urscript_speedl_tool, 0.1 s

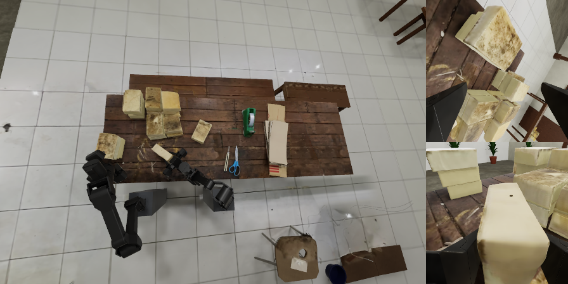R -129 1048 164, -78 29 55, 58 0 82, 44. L -377 880 118, -28 71 65, -49 -69 54, 86. Camera 1135, 14 96 24, 99 -15 0

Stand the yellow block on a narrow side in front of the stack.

speedl(in_tool([-0.006, 0.001, 0.001, 0.00, 0.04, 0.00]), a=5) # right
rq_move(196) # right
speedl(in_tool([0.000, 0.000, 0.000, 0.00, 0.00, 0.00]), a=5) # left
rq_move(0) # left
